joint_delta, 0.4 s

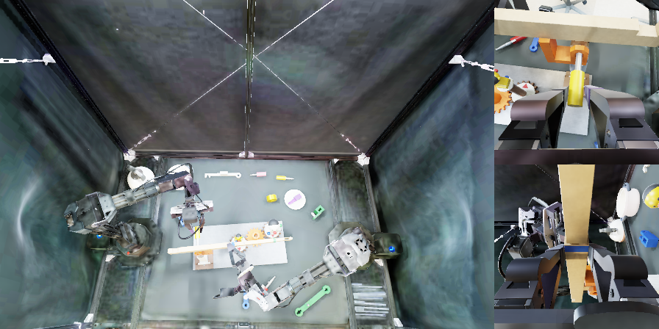R joints 30 28 0 -93 84 30, -56 57 238, 80 60 0, -1 2 -100, 24. L joints 31 -8 23 -41 93 111, 8 183 213, -68 -12 -72, -21 98 3, 17. Camera -232 12 1256, 45 -1 -90, 1 -100 2

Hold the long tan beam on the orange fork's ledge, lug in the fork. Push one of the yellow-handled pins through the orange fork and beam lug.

R500500500499500500476 L487491506496493491494
